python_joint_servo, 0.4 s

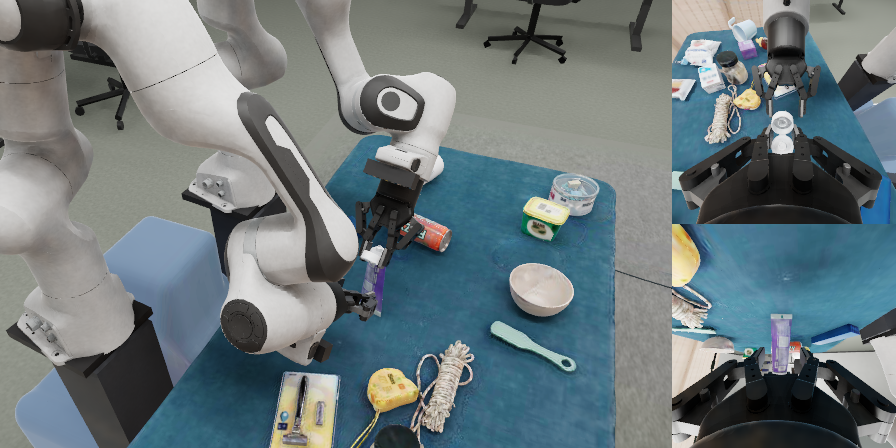R joints 26 13 -17 -144 90 122 -16, 432 -26 110, 8 83 -55, -100 9 0, 55. L joints -30 6 18 -140 -62 132 85, 445 36 153, -5 -64 -77, -100 9 0, 29. Camera 702 -627 796, -35 69 -63, 89 45 0
right.servo_j([0.448, 0.232, -0.294, -2.507, 1.566, 2.133, -0.286])
right.gripper.move(0.055)
left.servo_j([-0.527, 0.098, 0.309, -2.441, -1.074, 2.297, 1.490])
left.gripper.move(0.029)

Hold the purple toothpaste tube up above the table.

right.servo_j([0.488, 0.364, -0.232, -2.418, 1.679, 2.165, -0.323])
right.gripper.move(0.068)
left.servo_j([-0.531, 0.132, 0.303, -2.433, -1.084, 2.315, 1.510])
left.gripper.move(0.000)
